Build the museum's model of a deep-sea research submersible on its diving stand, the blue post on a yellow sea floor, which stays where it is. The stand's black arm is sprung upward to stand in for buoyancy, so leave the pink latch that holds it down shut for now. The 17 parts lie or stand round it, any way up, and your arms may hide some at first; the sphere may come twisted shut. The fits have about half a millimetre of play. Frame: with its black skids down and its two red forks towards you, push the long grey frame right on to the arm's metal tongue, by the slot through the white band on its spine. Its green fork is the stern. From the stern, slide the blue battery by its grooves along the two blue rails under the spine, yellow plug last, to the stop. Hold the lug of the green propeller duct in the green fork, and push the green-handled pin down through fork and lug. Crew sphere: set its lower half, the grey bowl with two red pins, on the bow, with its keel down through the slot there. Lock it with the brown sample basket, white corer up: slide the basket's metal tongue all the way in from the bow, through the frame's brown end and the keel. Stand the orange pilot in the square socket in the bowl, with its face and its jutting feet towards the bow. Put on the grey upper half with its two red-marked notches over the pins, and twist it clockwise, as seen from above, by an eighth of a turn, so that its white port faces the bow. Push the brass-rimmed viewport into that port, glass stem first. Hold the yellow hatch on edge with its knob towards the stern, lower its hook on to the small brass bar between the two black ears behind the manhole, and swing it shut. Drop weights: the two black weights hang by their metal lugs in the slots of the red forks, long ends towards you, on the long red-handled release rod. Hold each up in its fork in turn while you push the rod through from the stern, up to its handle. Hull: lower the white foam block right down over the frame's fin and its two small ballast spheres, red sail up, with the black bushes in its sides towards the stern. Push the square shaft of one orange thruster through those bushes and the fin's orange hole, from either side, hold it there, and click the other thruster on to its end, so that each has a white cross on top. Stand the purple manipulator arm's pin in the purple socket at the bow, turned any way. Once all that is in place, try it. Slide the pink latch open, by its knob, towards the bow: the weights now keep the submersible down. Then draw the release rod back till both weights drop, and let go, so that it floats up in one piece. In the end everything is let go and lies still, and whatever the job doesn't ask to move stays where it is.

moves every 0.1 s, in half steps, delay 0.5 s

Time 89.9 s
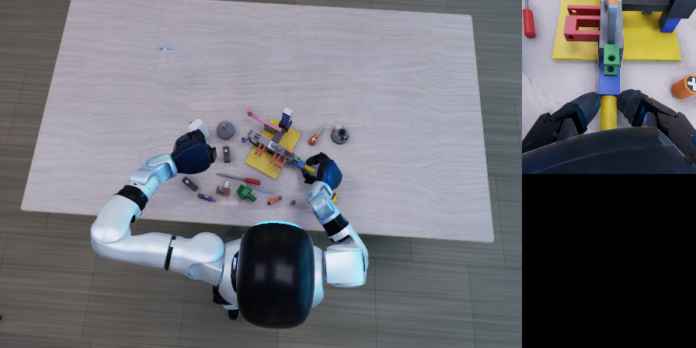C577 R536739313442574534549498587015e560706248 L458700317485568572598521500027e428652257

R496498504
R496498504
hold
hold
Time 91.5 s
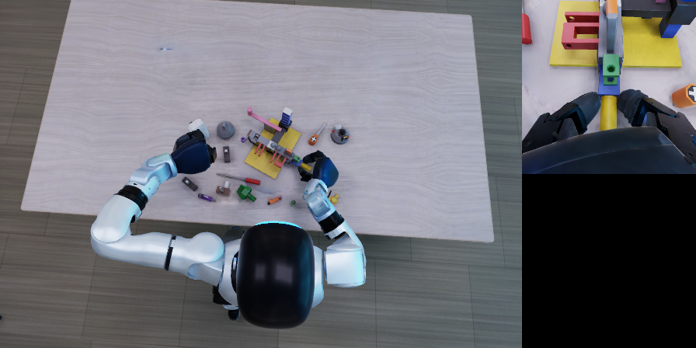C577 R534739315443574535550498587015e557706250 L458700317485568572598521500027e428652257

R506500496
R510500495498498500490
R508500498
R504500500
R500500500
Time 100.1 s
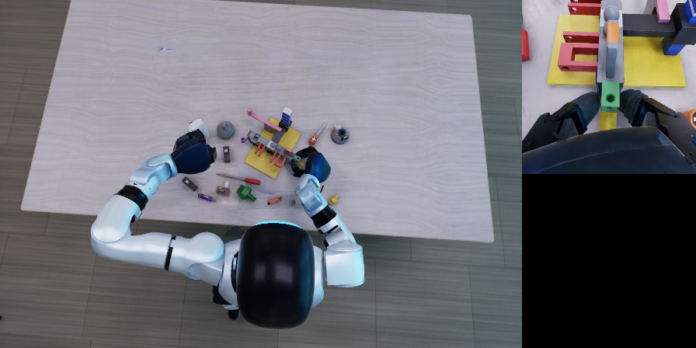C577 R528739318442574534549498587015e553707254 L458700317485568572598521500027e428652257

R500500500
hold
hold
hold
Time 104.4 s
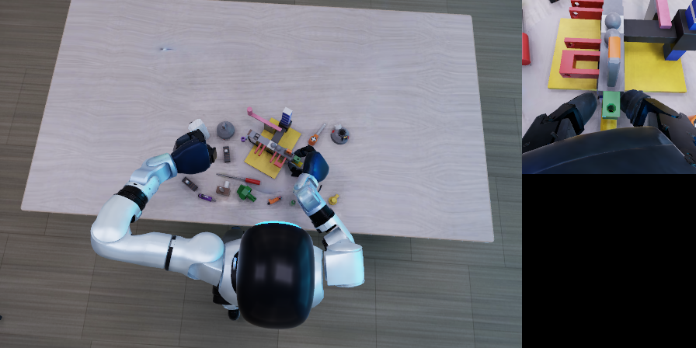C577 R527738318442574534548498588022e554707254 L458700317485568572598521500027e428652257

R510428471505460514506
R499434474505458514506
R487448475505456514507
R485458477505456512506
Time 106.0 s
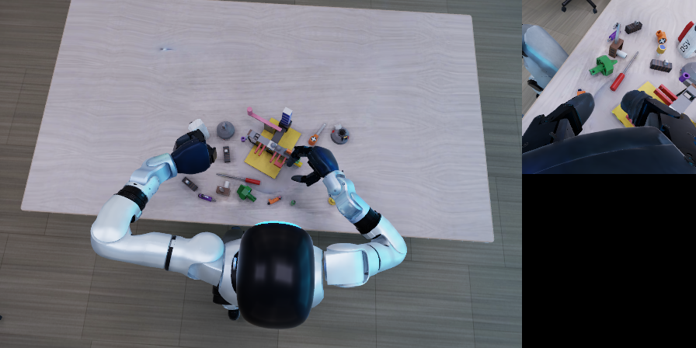C577 R520712303426563475462491592027e577692254 L458700317485568572598521500027e428652257

R455544493497474490505
R460544496497478490505
R462540496497480490505
R462536498499480490505
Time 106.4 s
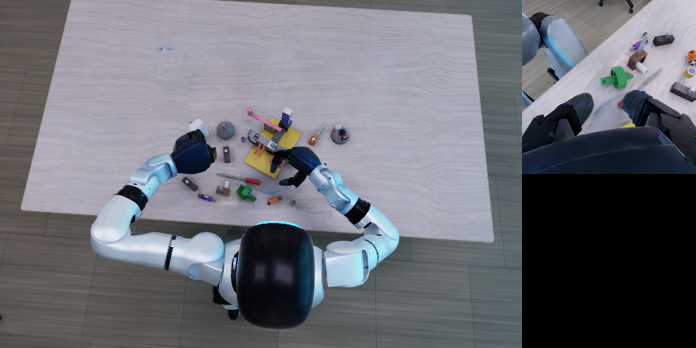C577 R509717300438565457438493578029e572694261 L458700317485568572598521500027e428652257

R472530502500484492505
R480528501500492494505
R484520501
R488514503
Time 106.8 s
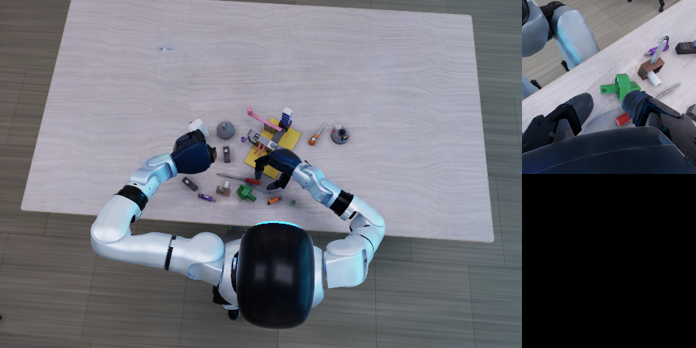C577 R499724298450568446425497566029e565696267 L458700317485568572598521500027e428652257

R490510505500502500500
R490510505
R490510505
R490508505
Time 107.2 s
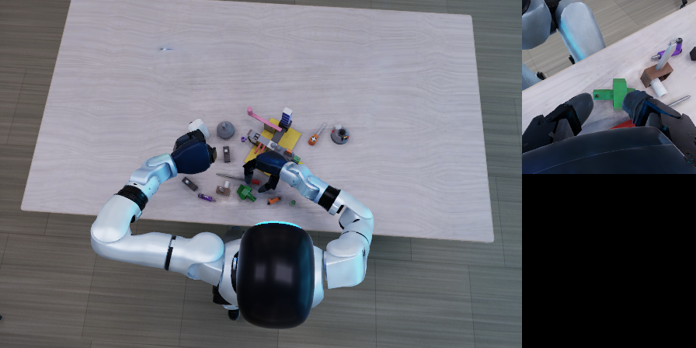C577 R495730296458570442419501559029e560697270 L458700317485568572598521500027e428652257

R492506504500502500500
R494502506
R498500506
R500496508
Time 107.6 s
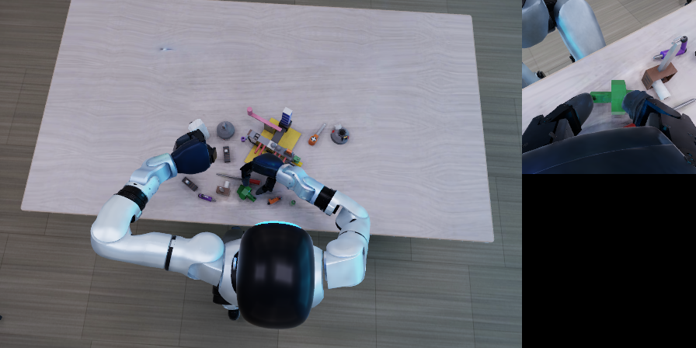C577 R493732295459570441419501558029e558698270 L458700317485568572598521500027e428652257

R501494510
R501494510
R500494508
R501494510
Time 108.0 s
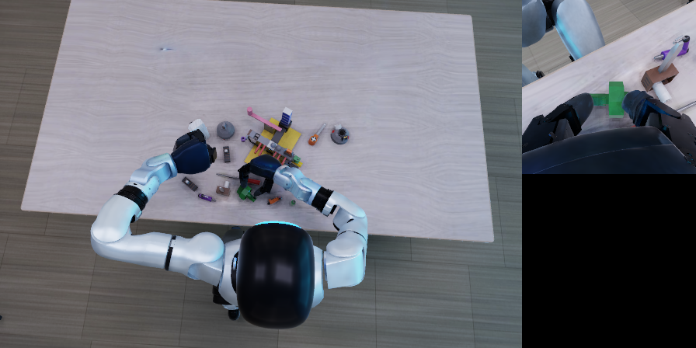C577 R492734295460570441418502558029e557698270 L458700317485568572598521500027e428652257

R501494510
R501494510
R501494510
R501494510
R500496508
R500498506
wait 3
R496506496
R492510492498502502500
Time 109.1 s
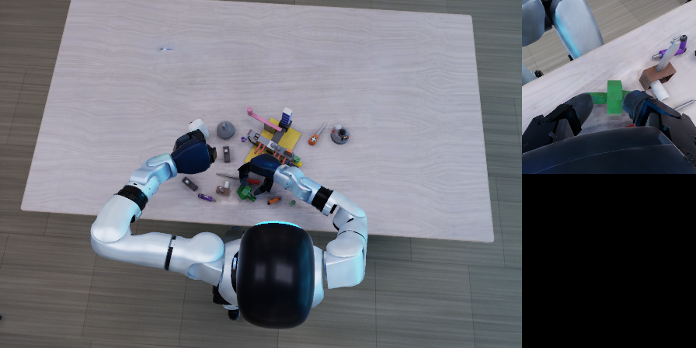C577 R492733295460571442419501558029e556698270 L458700317485568572598521500027e428652257

R491514488
R493518484
R493516484
R493516484
R495516486
R495516486
R495510488
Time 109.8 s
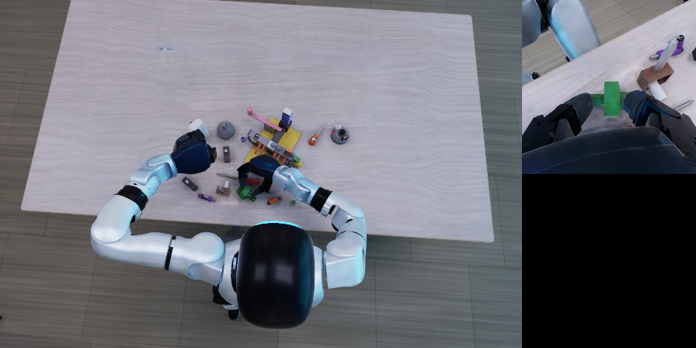C577 R491735295458570442420501560029e556699270 L458700317485568572598521500027e428652257

R497508490
R500506492
R500506492
R500504492
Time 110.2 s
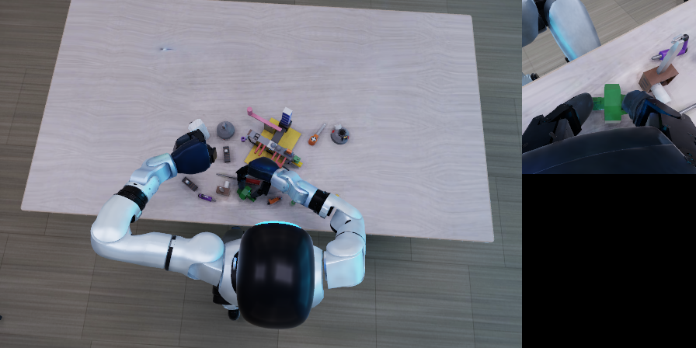C577 R490737293458570442420501560029e555700269 L458700317485568572598521500027e428652257

R500504492
R500502494
R500502494
R500502494
R500502494
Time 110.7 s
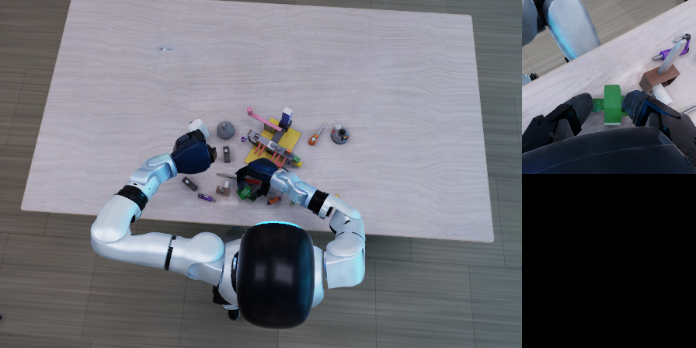C577 R489737293458570442420501560029e554700269 L458700317485568572598521500027e428652257

R500502494
hold
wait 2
R500500500500500500468
R500500502500500500468
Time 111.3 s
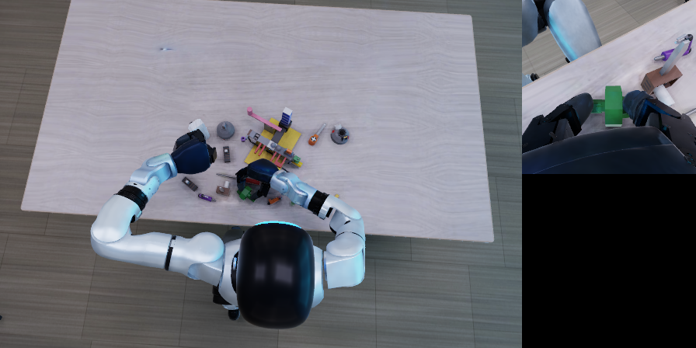C577 R489737292458570442420501559030e555700268 L458700317485568572598521500027e428652257

R500500500500500500478
R500500500500500500486
R500500500500500500486
R500500502500500500486
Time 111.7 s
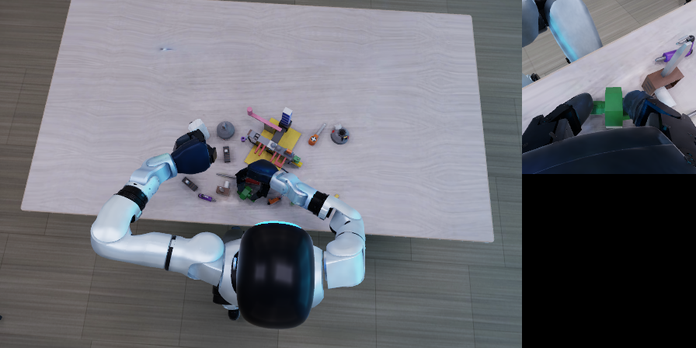C577 R489737292458570442419501559023e555700268 L458700317485568572598521500027e428652257

R500482502
R500466500
R515440509502504502490
R529428520504508504490
R540428528509520512490
R540436528511530519490
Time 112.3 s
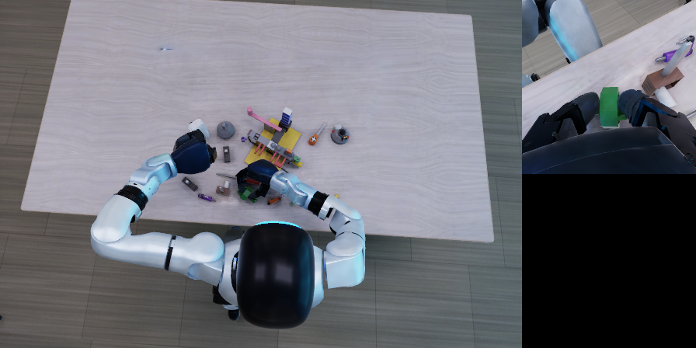C577 R489737292458570442419501559017e556700268 L458700317485568572598521500027e428652257

R550442531513536523490
R554442537513538521490
R558440541513540521490
R558442539513540521490
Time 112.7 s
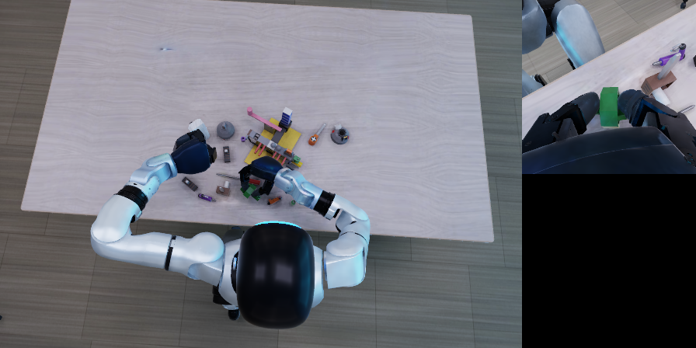C577 R493727294455570445422499562017e560698267 L458700317485568572598521500027e428652257

R560450537513540521490
R560452537513540521490
R558458535511542519490
R558460533511542519490
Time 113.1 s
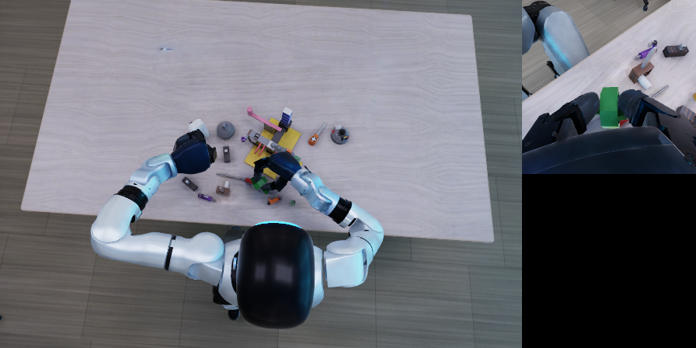C577 R503719298437567462438486577017e568698260 L458700317485568572598521500027e428652257

R556466531511542517490
R558470531509542518490
R556474529509542516490
R556478527507544516490
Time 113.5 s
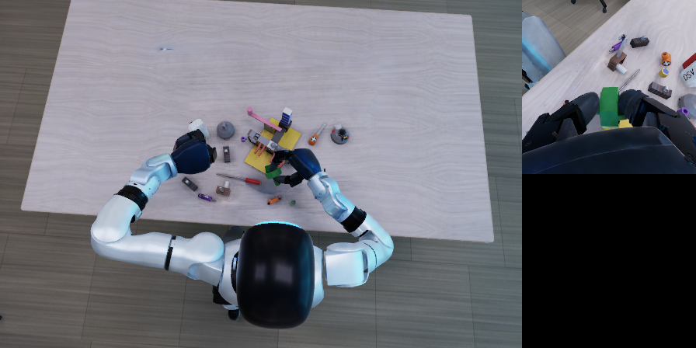C577 R513712303422561482460475588017e572697252 L458700317485568572598521500027e428652257

R553482523505544516490
R553484523503544516490
R553488521503544514490
R551492519501544512490
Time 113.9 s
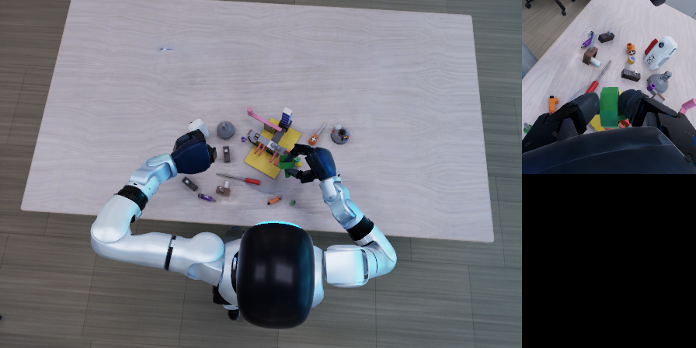C577 R522708308415552506486468594017e573698246 L458700317485568572598521500027e428652257

R551496517499544512490
R551498517499544512490
R551500515497544510490
R551502515495544510490
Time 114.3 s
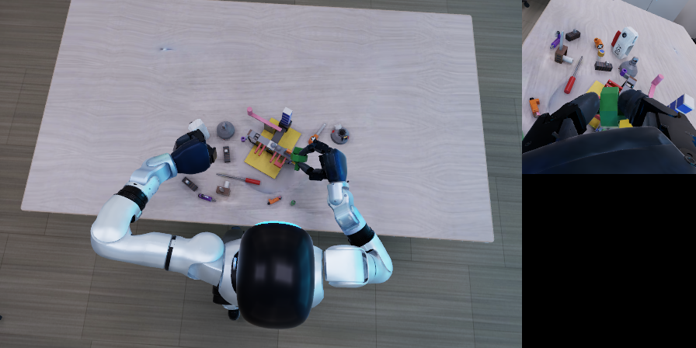C577 R530705312415544529514466593017e571700241 L458700317485568572598521500027e428652257

R549504513493542510490
R549506513492542508490
R547508511490542509490
R547510511488544509490
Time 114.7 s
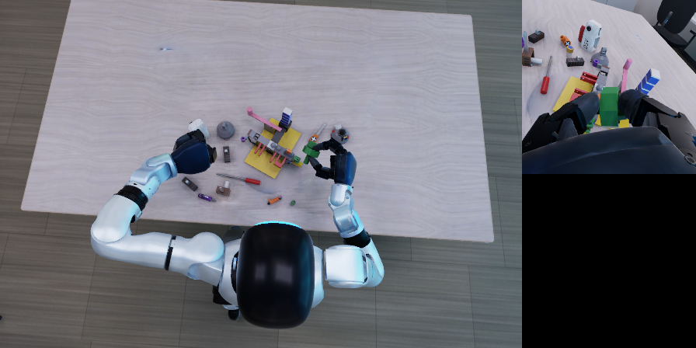C577 R539705315423538551540468586017e566703239 L458700317485568572598521500027e428652257

R547512511488544507490
R547514509486542505490
R546520507484542505490
R542526506482542505490
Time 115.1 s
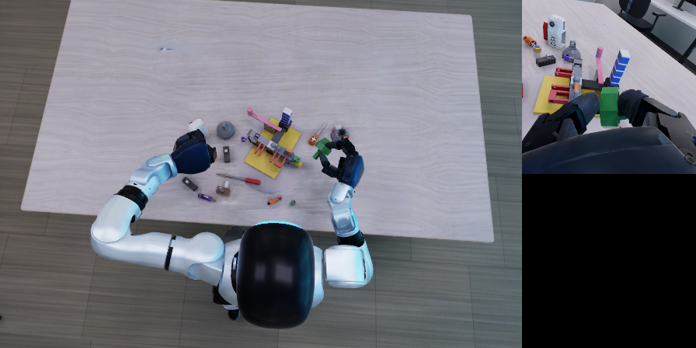C577 R546705317435536567563475574017e561706240 L458700317485568572598521500027e428652257

R540532506480542505490
R538534504478540503490
R538538502476540503490
R536542500476538503490
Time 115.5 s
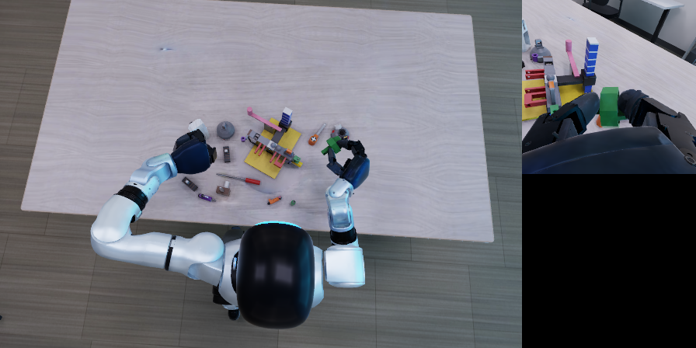C577 R554707319452537580581483557017e554708245 L458700317485568572598521500027e428652257

R532546498474538503490
R528550498472536504490
R524556497470534502490
R524558495470534502490
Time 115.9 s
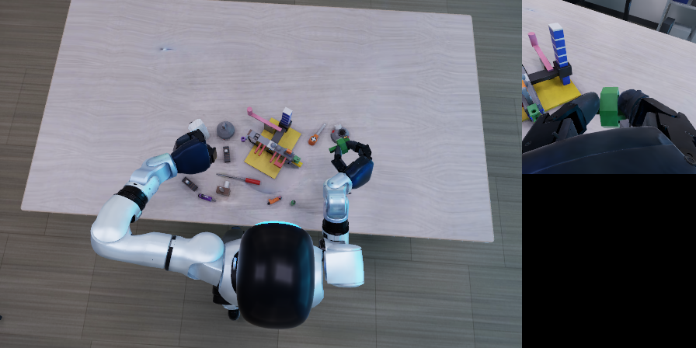C577 R560711320471545585593491536017e547709251 L458700317485568572598521500027e428652257

R518556495470532502490
R514546497474528499490
R508534498480518499490
R504526500488510499490
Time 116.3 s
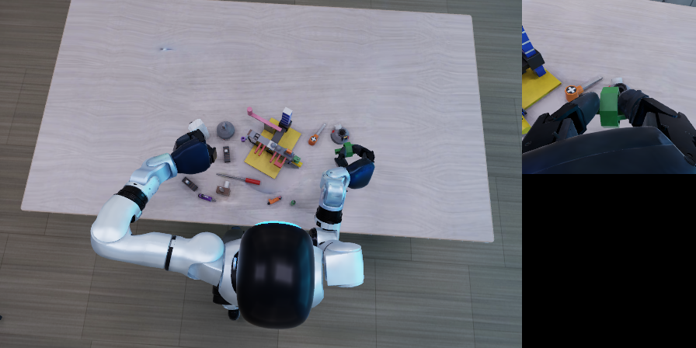C577 R566719320489556582599499514017e541707257 L458700317485568572598521500027e428652257

R500520502
R496516506
R494512508
R494514506
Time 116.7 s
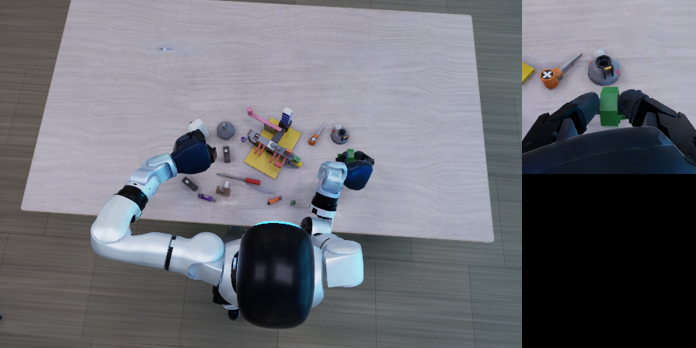C577 R569728318502569572600502495017e537705262 L458700317485568572598521500027e428652257

R494514506
R494514506
R494510506
R494504508
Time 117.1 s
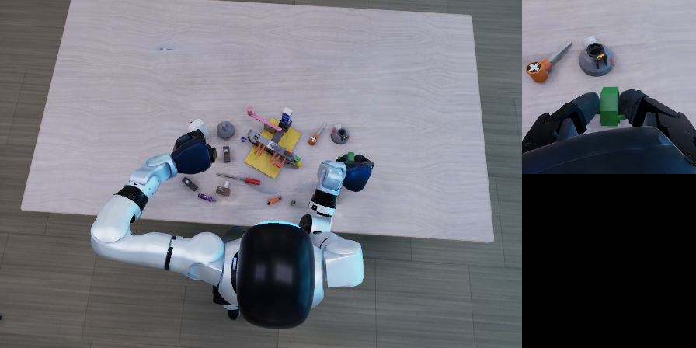C577 R570732318504571571600502492017e536705263 L458700317485568572598521500027e428652257

R494498508
R492496508
R492496508
R492496508
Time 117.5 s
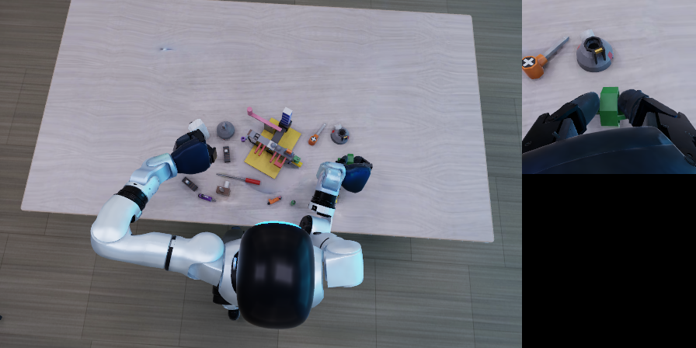C577 R570735317505571570600502492017e536705262 L458700317485568572598521500027e428652257

R492496508
R492496508
R492496508
R492496506
R494496504
R498498504
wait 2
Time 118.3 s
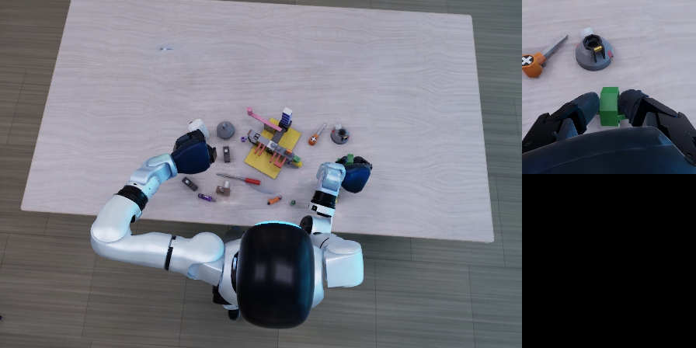C577 R570735318504571571600501493017e537705262 L458700317485568572598521500027e428652257

hold
hold
R498502502
R498506502
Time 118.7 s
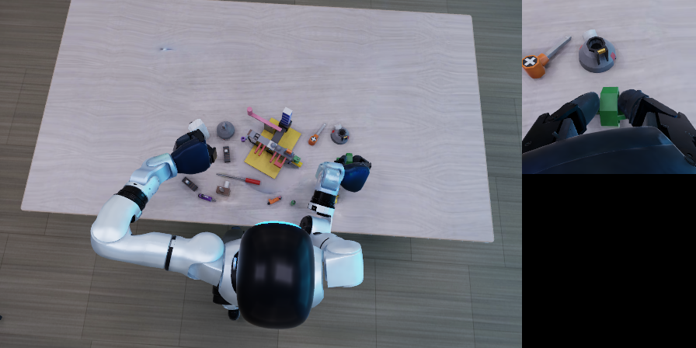C577 R570735318504571571600501494017e537705262 L458700317485568572598521500028e428652257

R498508502
R500510500
R500512500
R502514498
R502514496
R504512496
R502508496
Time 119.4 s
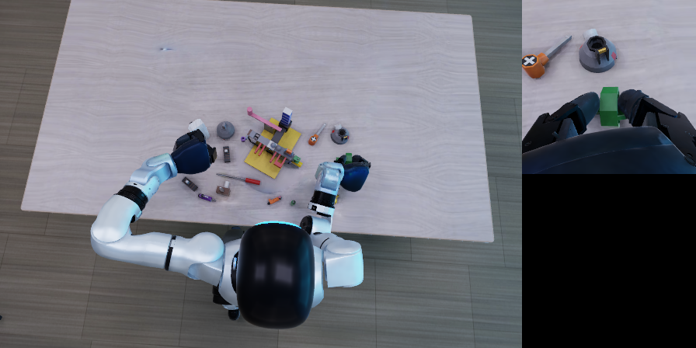C577 R569736319503570571600501494017e537705262 L458700317485568572598521500028e428652257

R502506496
R502506496
R502506496
R502506494
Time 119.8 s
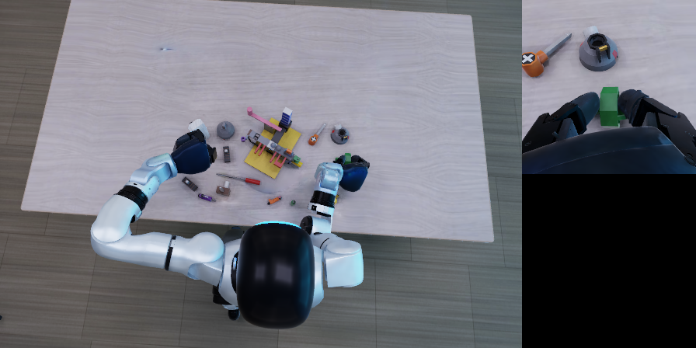C577 R569738319503570571600501495017e537705262 L458700317485568572598521500028e428652257

R500500500500500500490
hold
hold
hold
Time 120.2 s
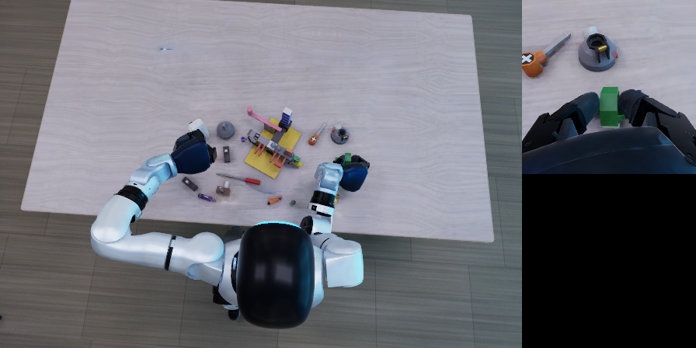C577 R569738319504570572600501495017e537705262 L458700317485568572598521500028e428652257

R500500500500500500521
R500500500500500500521
R500500500500500500517
R500500500500500500511
R500500500500500500508
R500500498500500500507
R500500498500500500506
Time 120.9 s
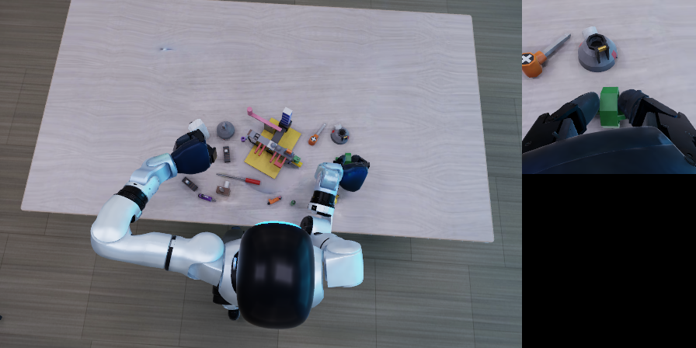C577 R569738319504569572600501495021e537705262 L458700317485568572598521500028e428652257

R500500500500500500505
R500502498500500500505
R500502498500500500505
R500502498500500500505
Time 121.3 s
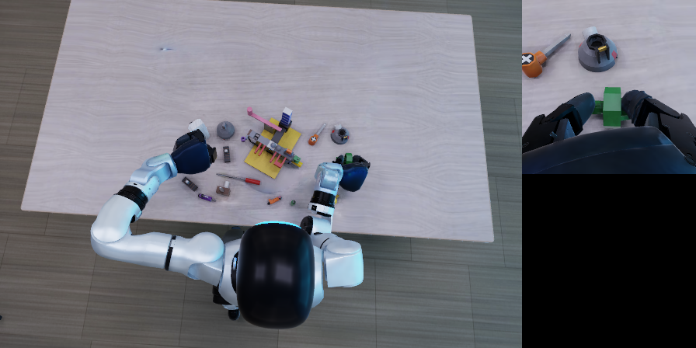C577 R569738319503569572600501495027e537705262 L458700317485568572598521500028e428652257

R500502498498500500505
R506490492498500500505 L525512489488500499500
R509478485498500500505 L551524477478498495500
R509478487 L547520479480498495500
R522474499508494496500 L551520477480498495500
R535470510516490493500 L557524475476498495500
R541464516522486491500 L568528470471498492500
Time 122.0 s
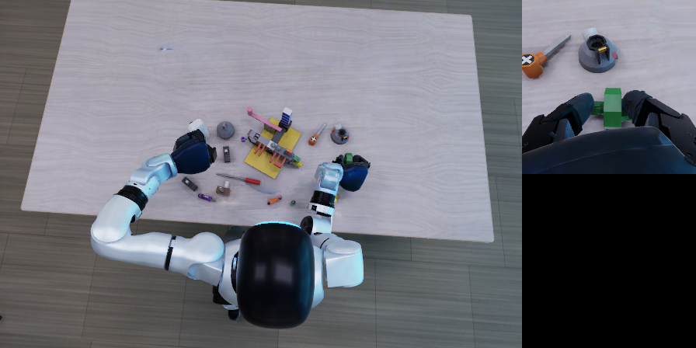C577 R569737319503569572600501495027e537705261 L458701317484569571598521501028e428653258

R533458522522482493500 L566528468472496494500
R535454524522480493500 L570528466470496494500
R535454524520480493500 L568526468472496494500
R529454520518478493500 L566528470472496494500
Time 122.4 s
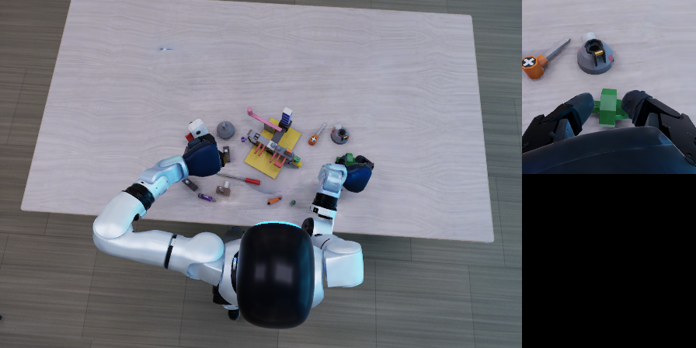C577 R574733318503567574600499497028e540706260 L467705313485579560598519499028e429654261

R525452519516476493500 L566528468472496494500
R523454517516478491500 L564528468472496494500
R519454515514476491500 L564530466470494494500
R513456513512474491500 L564532466470494496500
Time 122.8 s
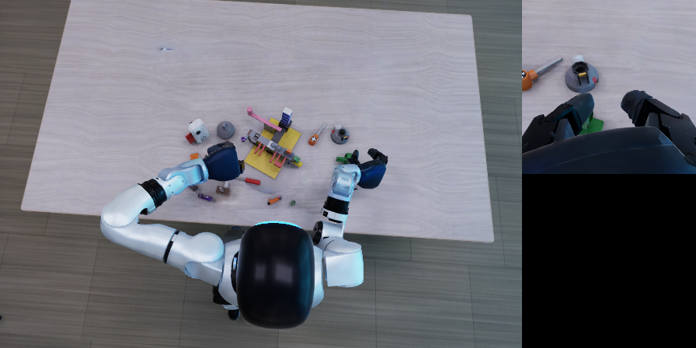C577 R580726322497557582600494508028e547707258 L479710307487588545599515498028e431659267

R513454511510476491500 L562530468470496496500
R507458510508476492500 L560530470470494496500
R504458506507474490500 L562532470470494496500e540552526
R504462504505476490500 L560530470472494496500e539552522
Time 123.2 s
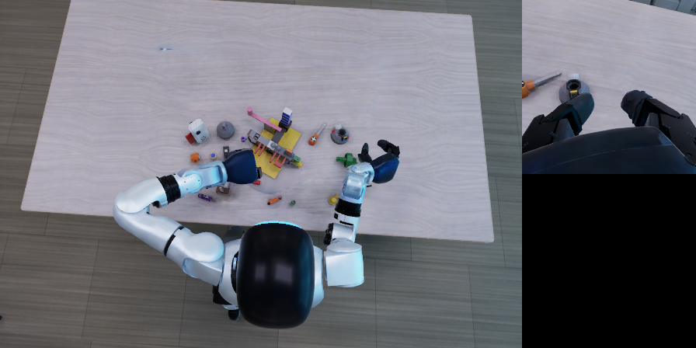C577 R584718326487551585597488521028e554706257 L491715303490595530599511498028e435664273

R500460504505476490500 L563526474474496496500
R498464502503474490500 L565524476474494496500
R498464500501476490500 L565526472472496496500
R496466498499476490500 L561528472472496496500
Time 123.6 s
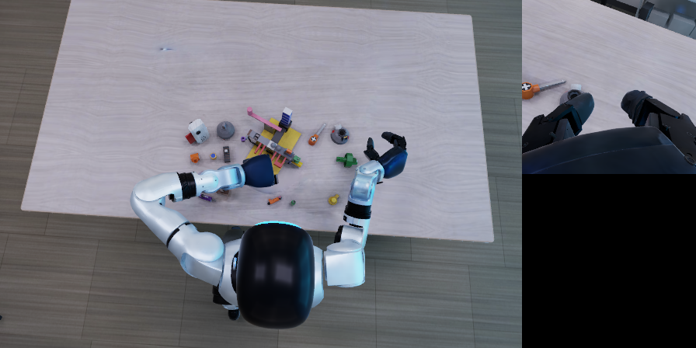C577 R585712328476548584591481537028e561704255 L502721296493599510600507498028e441672279

R492468496499476490500 L562530470470496496500
R494472494499478490500 L558528471472496496500
R490470495497474488500 L549534473478498497500
R485470491493468486500 L539542476484498497500
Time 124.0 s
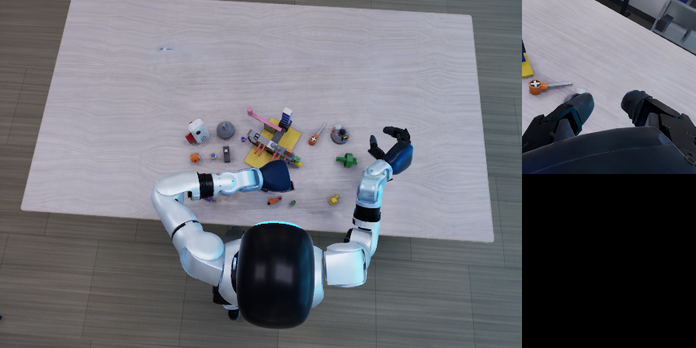C577 R584706329465549580582476551028e566701253 L514726291496600493600504500028e450680283

R483470487491466484500 L525528483490500497500
R479476483489466485500 L512512491
R479478481487466485500 L506498494
R479482479485468485500 L506498494
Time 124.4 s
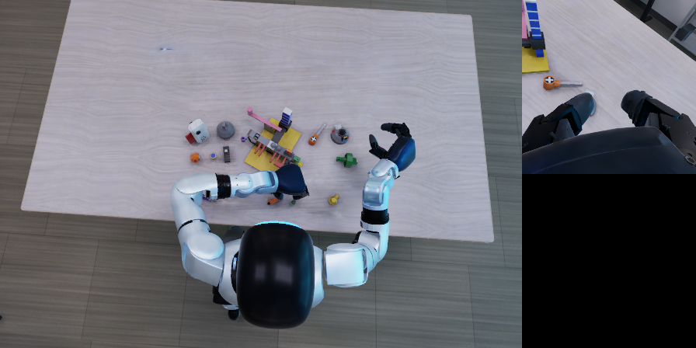C577 R581702328456554572571473564028e572698252 L524731287499597477600502503028e458686284

R479486475483468485500 L506496494
R478490473483470485500 L506496494
R482492471481472485500 L506496492
R482492469481472485500 L506496492
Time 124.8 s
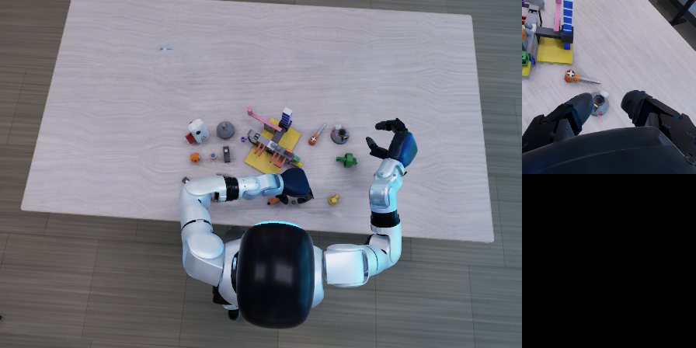C577 R576699326446564555552473581028e577693250 L526735286500596473600502504028e462689283

R488494469481474487500 L506496494
R490494473483478489500 L506496494
R495492478487484491500 L506496494
R501490488494492494500 L506496494
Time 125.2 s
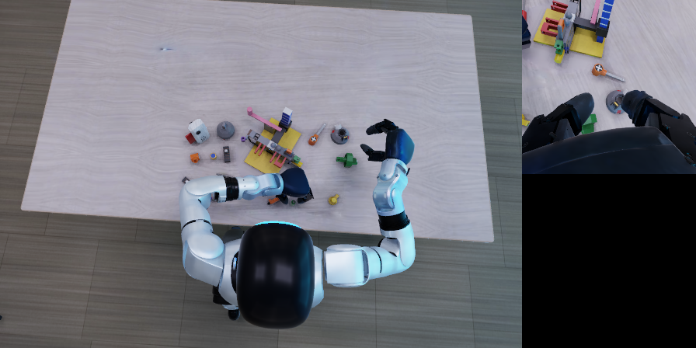C577 R571700321443575534531481593028e582687248 L526735286500596472600502504028e462689283

R504490492496496494500 L506496494
R506488492496496494500 L506496494
R505488490496496492500 L504496496
R505488490496496494500 L504496498
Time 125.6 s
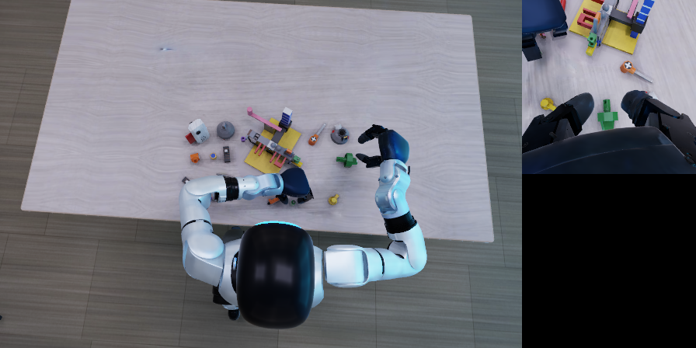C577 R567701316444582514515493599028e585682247 L526735286500596472600502504028e462689283

R505490490496496494500 L504498498
R508490494496496494500
R508488500
R508486504
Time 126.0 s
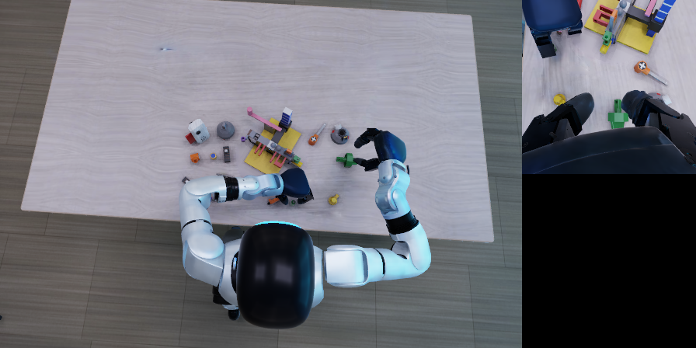C577 R566702313446584506509498600028e586680247 L526735285500596472600501504028e462689283

R510482507506504500500
R512482507508504500500
R513480509508504498500
R513480509508506498500
